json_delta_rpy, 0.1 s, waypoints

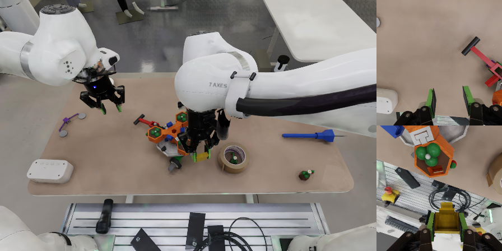R 255 -28 163, -43 -1 -90, 34 -93 -15, 40. L 433 284 173, 0 0 -100, 20 -98 -1, 48. Camera -10 -1 721, 56 2 -83, 0 -100 -2

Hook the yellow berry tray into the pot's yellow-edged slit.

{"right": {"position": {"x": 0.0, "y": 5.0, "z": -30.0}, "rotation": {"roll": -2.2, "pitch": -4.2, "yaw": 6.1}, "grip": 0.01}, "left": {"position": {"x": 0.0, "y": 0.0, "z": 0.1}, "rotation": {"roll": -0.3, "pitch": 0.1, "yaw": -0.1}, "grip": 0.57}}
